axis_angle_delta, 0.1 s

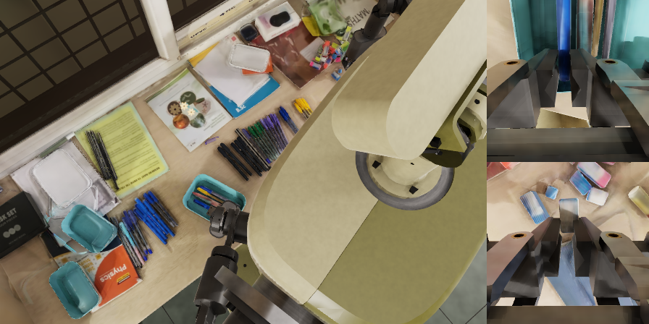R 254 -596 60, 1 -1 -100, -57 -82 0, 10. L 270 40 45, 8 -16 -98, 16 -97 17, 9. Base. Camera 104 186 1287, 19 -24 -95, -79 -61 0

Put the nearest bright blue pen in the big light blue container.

right position: 0.0 0.0 0.0; rotation: -0.39 -0.68 0.62 0.1; gripper: 0.3
left position: 0.0 -0.1 -0.4; rotation: -0.63 0.05 -0.78 0.2; gripper: 0.0
